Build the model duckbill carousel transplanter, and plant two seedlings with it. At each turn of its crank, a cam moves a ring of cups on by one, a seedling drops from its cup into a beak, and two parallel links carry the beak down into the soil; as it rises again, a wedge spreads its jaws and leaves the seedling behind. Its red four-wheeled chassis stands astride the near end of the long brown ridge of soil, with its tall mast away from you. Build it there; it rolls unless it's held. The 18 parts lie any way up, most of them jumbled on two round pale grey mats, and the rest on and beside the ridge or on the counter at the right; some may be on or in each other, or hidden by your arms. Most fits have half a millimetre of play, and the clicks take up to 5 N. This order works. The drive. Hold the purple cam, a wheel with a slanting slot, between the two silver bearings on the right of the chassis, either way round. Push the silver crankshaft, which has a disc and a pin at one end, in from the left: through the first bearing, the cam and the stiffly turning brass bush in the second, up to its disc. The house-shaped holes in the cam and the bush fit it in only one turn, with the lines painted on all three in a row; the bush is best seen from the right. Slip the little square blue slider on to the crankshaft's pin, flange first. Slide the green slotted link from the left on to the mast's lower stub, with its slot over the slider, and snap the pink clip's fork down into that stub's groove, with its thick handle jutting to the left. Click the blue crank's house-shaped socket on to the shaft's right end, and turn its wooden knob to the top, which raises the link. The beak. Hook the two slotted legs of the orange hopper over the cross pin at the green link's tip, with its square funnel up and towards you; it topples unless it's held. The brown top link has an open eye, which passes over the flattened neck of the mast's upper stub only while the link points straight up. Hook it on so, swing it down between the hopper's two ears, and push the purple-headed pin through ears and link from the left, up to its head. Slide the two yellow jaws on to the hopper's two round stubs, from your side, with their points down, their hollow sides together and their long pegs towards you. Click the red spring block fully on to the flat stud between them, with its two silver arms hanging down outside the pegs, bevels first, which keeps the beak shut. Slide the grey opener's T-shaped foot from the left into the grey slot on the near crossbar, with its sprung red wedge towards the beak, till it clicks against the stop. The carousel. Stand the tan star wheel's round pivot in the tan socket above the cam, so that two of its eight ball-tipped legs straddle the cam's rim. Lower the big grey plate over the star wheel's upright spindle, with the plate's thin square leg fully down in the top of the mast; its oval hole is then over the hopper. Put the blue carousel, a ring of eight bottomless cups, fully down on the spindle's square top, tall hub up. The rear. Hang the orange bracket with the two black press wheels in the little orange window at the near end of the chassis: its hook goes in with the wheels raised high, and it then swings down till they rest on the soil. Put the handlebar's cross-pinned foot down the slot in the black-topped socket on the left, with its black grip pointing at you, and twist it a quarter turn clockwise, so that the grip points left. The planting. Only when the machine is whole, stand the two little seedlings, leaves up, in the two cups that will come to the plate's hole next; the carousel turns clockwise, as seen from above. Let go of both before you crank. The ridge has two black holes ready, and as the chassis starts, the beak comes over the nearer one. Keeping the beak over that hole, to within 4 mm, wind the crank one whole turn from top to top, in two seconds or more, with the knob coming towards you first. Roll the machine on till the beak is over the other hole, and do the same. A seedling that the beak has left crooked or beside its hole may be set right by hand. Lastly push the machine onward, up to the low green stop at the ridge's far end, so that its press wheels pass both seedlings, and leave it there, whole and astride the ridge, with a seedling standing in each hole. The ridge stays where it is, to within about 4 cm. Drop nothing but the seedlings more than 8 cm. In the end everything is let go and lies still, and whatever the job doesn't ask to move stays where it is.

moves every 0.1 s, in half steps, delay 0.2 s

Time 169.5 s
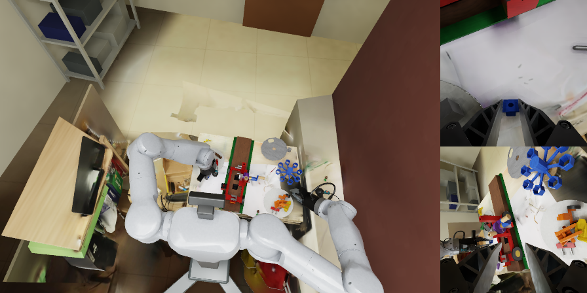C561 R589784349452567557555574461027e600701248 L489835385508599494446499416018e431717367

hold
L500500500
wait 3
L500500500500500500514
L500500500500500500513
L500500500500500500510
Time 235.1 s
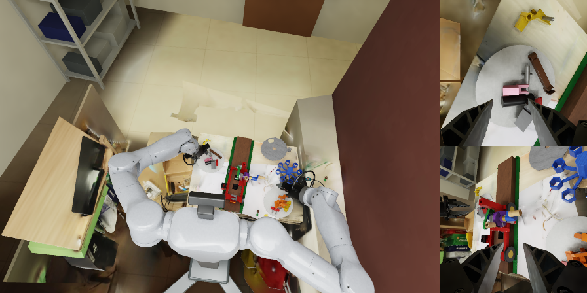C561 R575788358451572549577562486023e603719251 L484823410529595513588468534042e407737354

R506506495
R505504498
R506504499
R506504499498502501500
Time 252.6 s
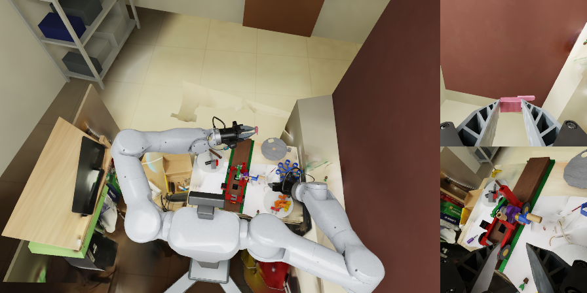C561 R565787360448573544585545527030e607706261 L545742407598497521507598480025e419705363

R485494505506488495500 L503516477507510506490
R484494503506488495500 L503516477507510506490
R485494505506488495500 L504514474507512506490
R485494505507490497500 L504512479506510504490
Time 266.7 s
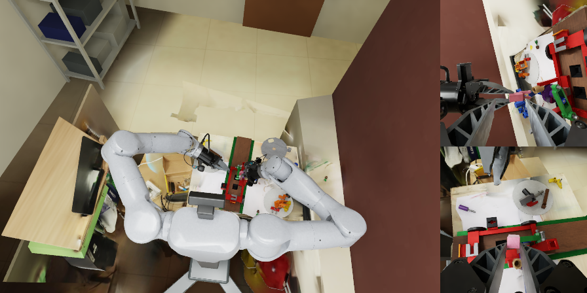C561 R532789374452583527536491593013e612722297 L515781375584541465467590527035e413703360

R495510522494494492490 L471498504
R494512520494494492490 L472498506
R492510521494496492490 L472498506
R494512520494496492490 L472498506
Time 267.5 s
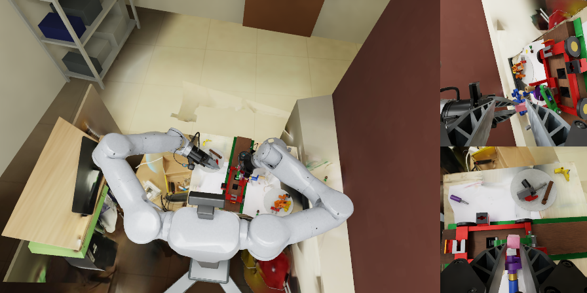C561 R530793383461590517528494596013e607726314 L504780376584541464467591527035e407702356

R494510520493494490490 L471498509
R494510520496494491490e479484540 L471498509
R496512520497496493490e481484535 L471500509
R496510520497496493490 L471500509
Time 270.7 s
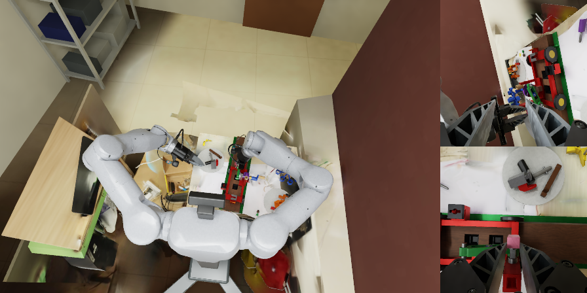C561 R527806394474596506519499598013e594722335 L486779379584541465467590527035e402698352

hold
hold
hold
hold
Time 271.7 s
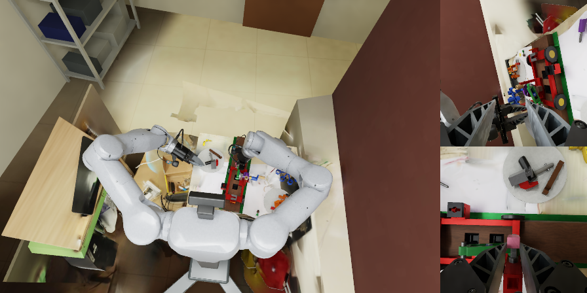C561 R528806394475597505519500598013e593721336 L486779379584541465467590527035e403698352

R500508500
R499508498
R499508498
R499508498e497492503
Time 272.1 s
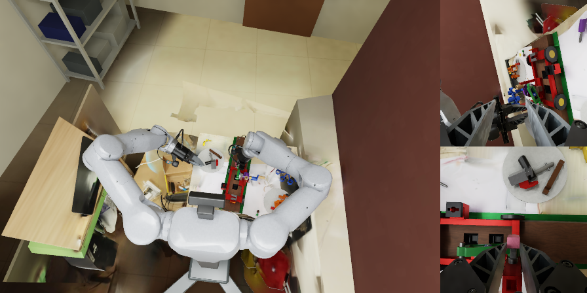C561 R528807394475597504519500598013e593721336 L486779379584541465467590527035e403698352

R500508500e495490504
R502504504
R502504504
R501506502
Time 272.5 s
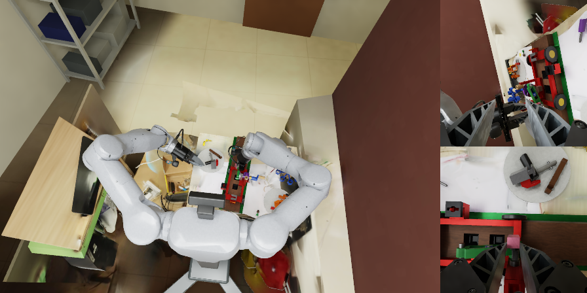C561 R528809394475597504519501598013e593720336 L486779379584541465467590527035e403698352

R501508502
R500508500
R499508498
R499510498
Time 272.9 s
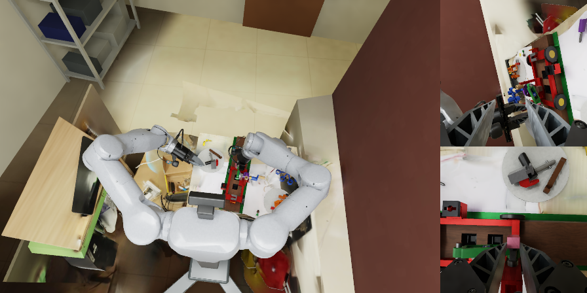C561 R528809394475597505519500598013e593721336 L486779379584541465467590527035e403698352

R499510498
R502508499
R502508499
R500510500
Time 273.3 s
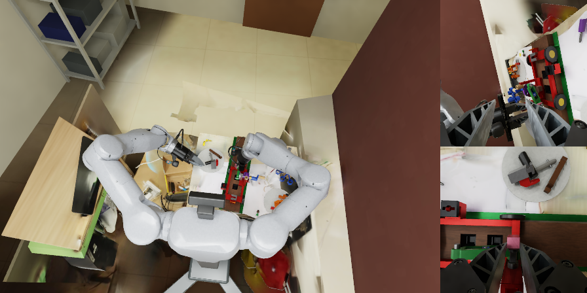C561 R528810394475597505519500598013e593721336 L486779379584541465467590527035e403698352

R500510500
R499508498e497492503
R500508500e497492503
R502506499
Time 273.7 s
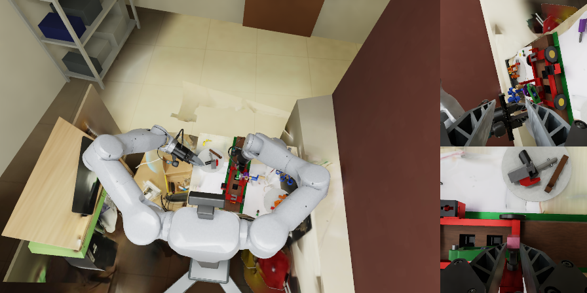C561 R528812394475597505519500598013e592721337 L486779379584541465467590527035e403698352

R502506499
R501504497
R501504497
R501504497
R501504497
R501504497
R501504497
R501504497
R501504497
R501504497499500498514
R501504497499500498513
R499504498500500500510
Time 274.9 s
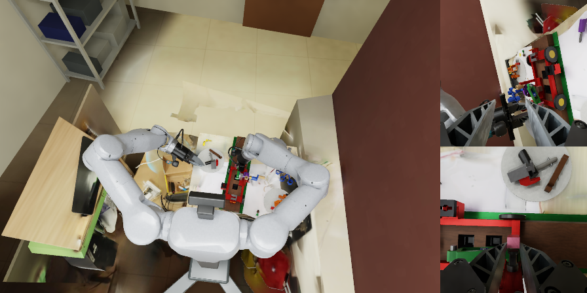C561 R528812394475597505519500598014e592721337 L486779379584541465467590527035e403698352

hold
hold
hold
hold
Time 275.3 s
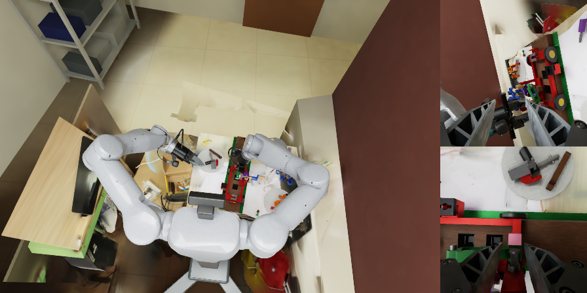C561 R528813394475597504519500598025e592721337 L486779379584541465467590527035e403698352

hold
R488496503
R478492505
R473490508
R481492506
R479494507
R476496511500504500500
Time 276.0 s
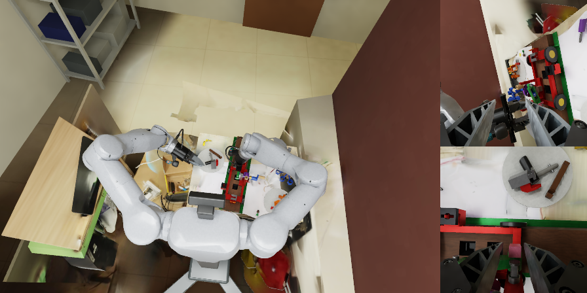C561 R524811395475597504519501598025e590721339 L486779379584541465467590527035e403698352

R471496513
R472498510501504502500
R472498510
R482506513503510503500e487500510
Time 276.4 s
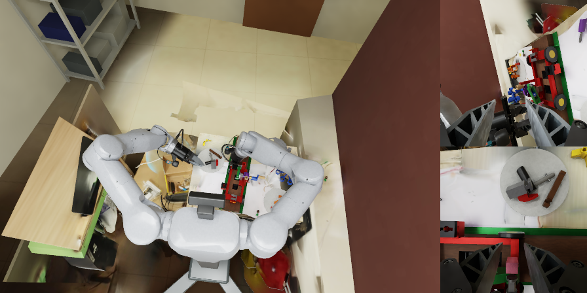C561 R519810397474596505521500598025e587721341 L486779379584541465467590527035e403698352

R487514519504516505500e492504506
R494518520503514503500
R493518518502514504500
R491518519502514505500
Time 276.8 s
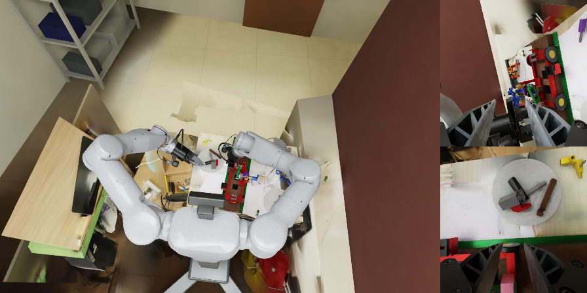C561 R516811399472596509527499596025e586722343 L486779379584541465467590527035e403698352

R491520519502516505500
R490520517502516505500
R492520517502514505500
R495512509501508502500e494498505
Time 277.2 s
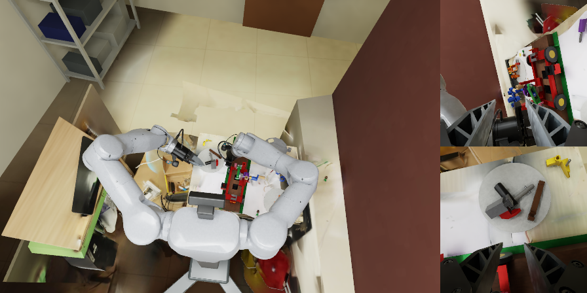C561 R513815404469594515538497592025e585727343 L486779379584541465467590527035e403698352

R495510509501508502500e493494508
R497508517504510500500
R497512517503510503500
R493514510502508504500
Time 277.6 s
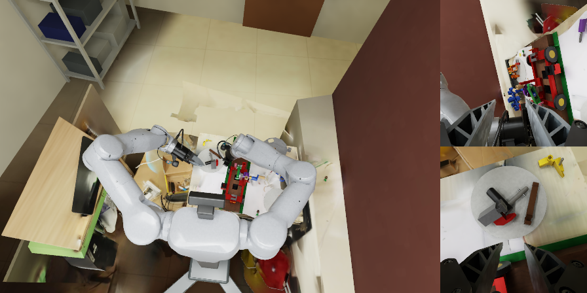C561 R512817407468593519545497589025e584729343 L486779379584541465467590527035e403698352

R494512511502508504500
R493508510502508504500
R497508508501506502500
R496508506501506502500e494494507
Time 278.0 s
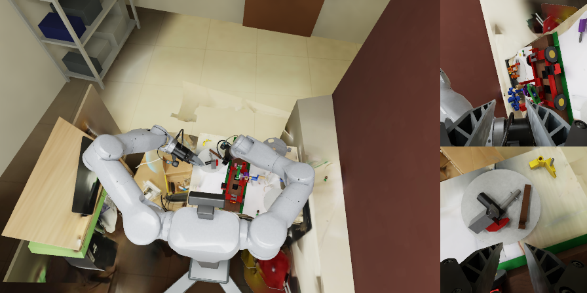C561 R511820410468592523551496586025e583731343 L486779379584541465467590527035e403698352

R497506508501506502500e493492508
R500504509502504499500
R499504512503506501500
R497506508
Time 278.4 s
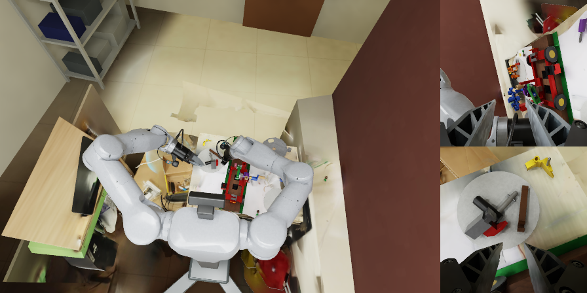C561 R510821411467591525555497584025e582732344 L486779379584541465467590527035e403698352

R498506505501504502500
R498504505
R497504503501504502500
R498504505
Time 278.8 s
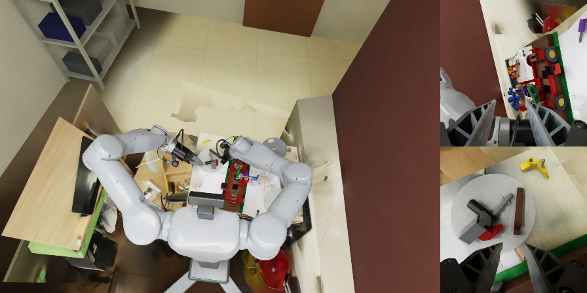C561 R510822412467591527557496582025e581732344 L486779379584541465467590527035e403698352

R497504503e494492507
R498504505500504500500e494490507
R500502509
R499500507503502501500
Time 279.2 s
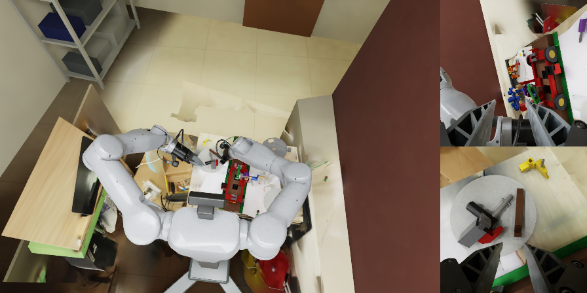C561 R509823413467590528559497581025e581733344 L486779379584541465467590527035e403698352

R498502505503504501500
R500504504
R499504503498502501500
R499504503501502502500
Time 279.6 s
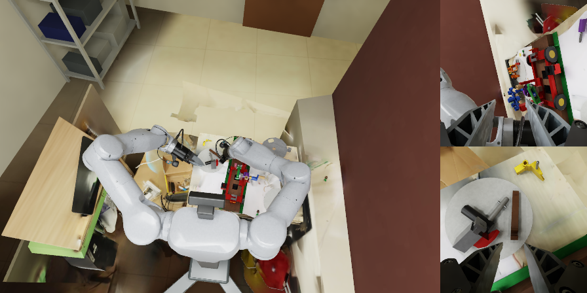C561 R509823414467590530561496579025e580733344 L486779379584541465467590527035e403698352

hold
hold
hold
hold
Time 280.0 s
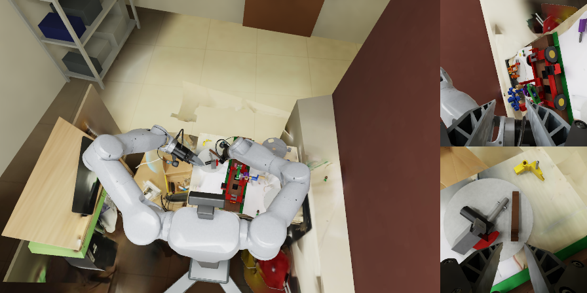C561 R508824414467589530562496579025e580734344 L486779379584541465467590527035e403698352

R500508504
R496514506498502501500
R494518505
R491518504
R493516503497498499500
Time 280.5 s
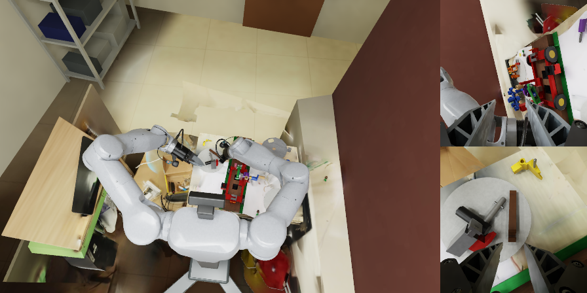C561 R509825416467589530563497578025e579734345 L486779379584541465467590527035e403698352

R494514501
R495512502
R496512500
R496512500
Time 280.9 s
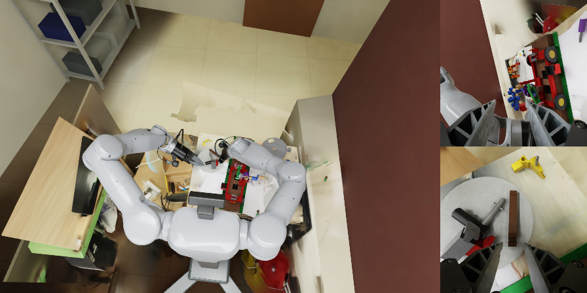C561 R507828417467590529562498578025e576735346 L486779379584541465467590527035e403698352

R496512502
R496512502
R496510500
R496508500
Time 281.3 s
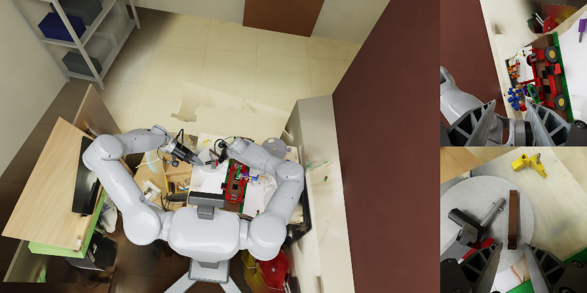C561 R507829417467590529562498578025e575736346 L486779379584541465467590527035e403698352

R496508500
R498508501
R497508499
R497506499
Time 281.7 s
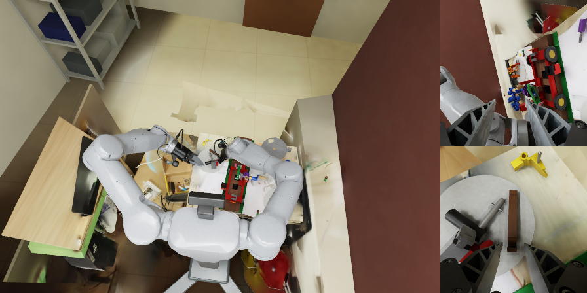C561 R506831418467590529562498578025e574737347 L486779379584541465467590527035e403698352

R497508499
R498508501
R497508499
R496508500
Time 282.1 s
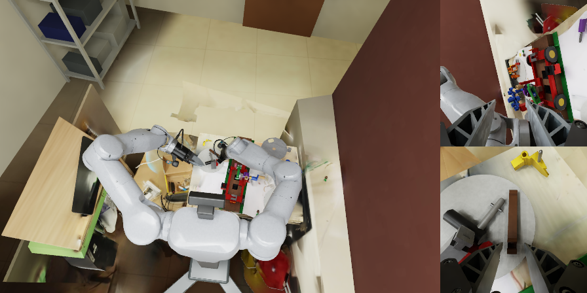C561 R506832418467590529562498578025e573738347 L486779379584541465467590527035e403698352

R496508500
R497508499
R497508499
R497506499
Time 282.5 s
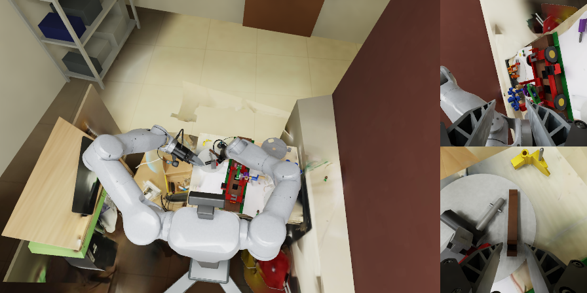C561 R505833418467590529562498578025e572738347 L486779379584541465467590527035e403698352

R497504499
hold
R499502498500500500475
R499502498500500500475
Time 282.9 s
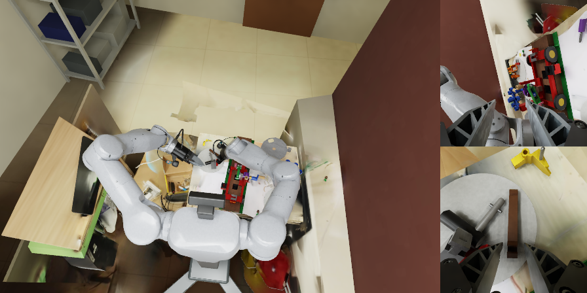C561 R505833418467590529562498578025e572738347 L486779379584541465467590527035e403698352

R499502498500500500488
R500502500500500500490
R502502499500500500490
R501502497500500500490
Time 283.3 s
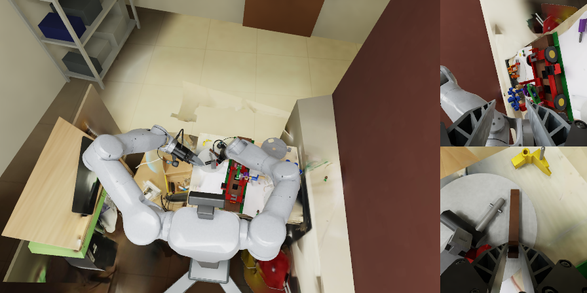C561 R505833418467590529562498578011e572738347 L486779379584541465467590527035e403698352

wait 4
R502490499
R501478497
R503466501
R503460507503498501490
R504464509
R506468499505494502490
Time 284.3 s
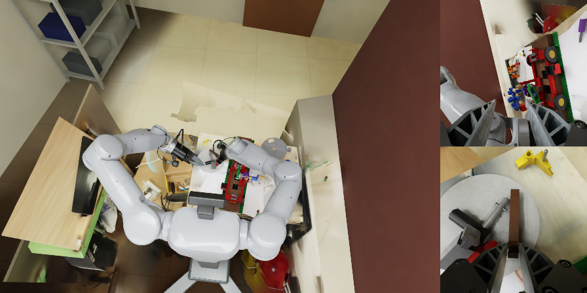C561 R505830417467590528562498579011e574737347 L486779379584541465467590527035e403698352

R509470491508488503490
R515474489509486505490
R517474488509486505490
R516476491508488503490
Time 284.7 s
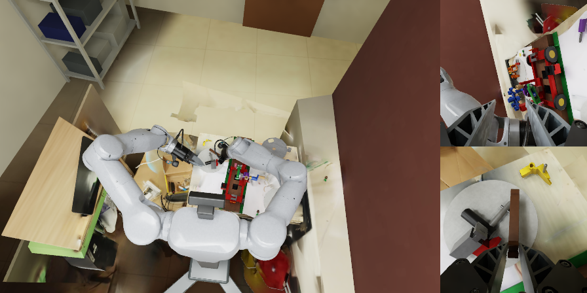C561 R506825415463588529557497582011e578734345 L486779379584541465467590527035e403698352

R516476491508488503490
R514476487508486503490
R516476486510486502490 Le508492503
R516476486511486504490 Le508492503
